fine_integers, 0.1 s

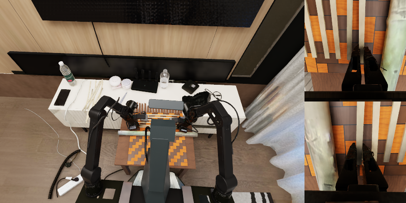R 343 -127 25, 0 37 -93, 100 1 0, 6. L 334 143 28, 3 -37 -93, -100 -7 0, 7. Camera -147 26 1049, 56 3 -83, 6 -100 1
34345,-12704,2495,-20055,-20148,-3859,642,33432,14269,2777,20865,-19548,4027,691

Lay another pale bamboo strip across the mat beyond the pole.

34343,-12683,2494,-20039,-20146,-3869,0,33421,14276,2768,20864,-19542,4027,0
